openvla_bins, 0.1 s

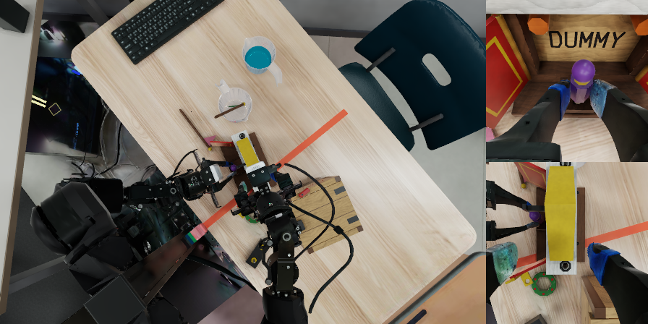R 34 40 873, -22 -48 85, 92 -39 2, 61. L -28 18 1013, 83 -32 45, 39 92 -6, 18. Camera 1074, 0 -6 -100

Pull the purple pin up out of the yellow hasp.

128 128 128 128 128 128 172 128 128 130 128 128 128 0
